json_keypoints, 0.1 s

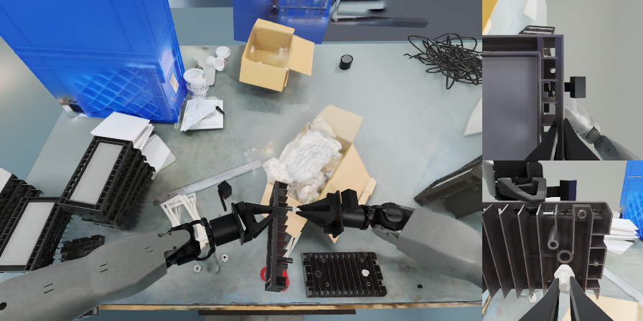R 378 -84 242, 9 100 -1, 100 -9 0, 10. L 351 -6 301, 36 -93 -1, 1 -1 100, 5. Base. Head 0 58. Camera 160 62 819, 53 1 -85, 2 -100 0
{"right": {"points": [366.4, -203.3, 242.6, 363.0, -82.4, 242.0, 392.5, -85.2, 241.8]}, "left": {"points": [307.6, 105.5, 302.9, 350.8, -6.6, 313.8, 350.6, -6.3, 288.5]}, "base": [0.0, 0.0, 0.000], "head": [0.000, 1.016]}

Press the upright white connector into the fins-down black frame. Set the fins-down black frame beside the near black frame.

{"right": {"points": [366.9, -198.3, 242.2, 368.3, -77.9, 241.5, 388.2, -79.8, 241.4]}, "left": {"points": [307.6, 105.6, 303.2, 350.8, -6.5, 311.1, 350.6, -6.2, 291.1]}}
